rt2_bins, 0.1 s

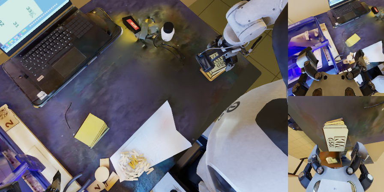R 254 -269 105, 0 1 -100, 94 -33 0, 106. L 359 448 300, 76 -30 -57, -39 -92 -3, 120. Camera 180 227 951, 20 -21 -96, -72 -70 0

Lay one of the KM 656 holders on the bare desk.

0 127 128 123 128 128 128 31 128 128 128 128 128 128 0
